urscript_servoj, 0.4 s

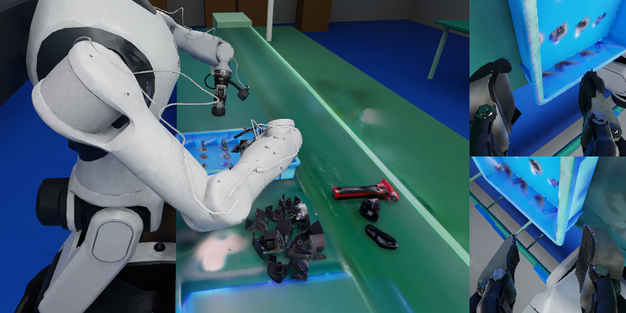R joints -42 -80 28 -75 6 34 71, 283 124 130, -40 65 -65, -1 -71 -71, 55. L joints 54 -16 -38 -63 -27 -29 -86, 268 478 139, -17 -57 -81, 0 -82 57, 55. Camera 151 -727 707, 13 83 -55, 99 -15 0
servoj([-0.7411, -1.3901, 0.4893, -1.3006, 0.1080, 0.5988, 1.2472]) # right
rq_move(139) # right
servoj([0.9376, -0.2797, -0.6664, -1.0979, -0.4710, -0.5125, -1.5069]) # left
rq_move(138) # left

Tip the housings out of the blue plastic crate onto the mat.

halt
